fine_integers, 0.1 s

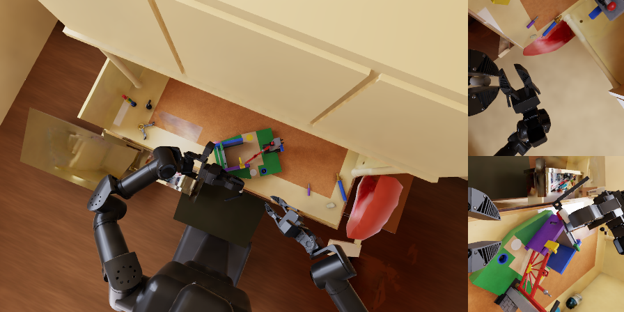R 400 -128 157, 33 72 -62, 94 -25 21, 28. L 413 15 189, -2 -100 1, -59 2 81, 13. Camera 413 46 1126, 11 4 -99, 38 -93 0
39994,-12814,15718,-19311,-16396,-11185,2806,41288,1483,18863,15002,-5051,4727,1252

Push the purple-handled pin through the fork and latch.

40617,-14054,15242,-20016,-16011,-11032,2868,41287,1482,18859,15002,-5051,4727,0
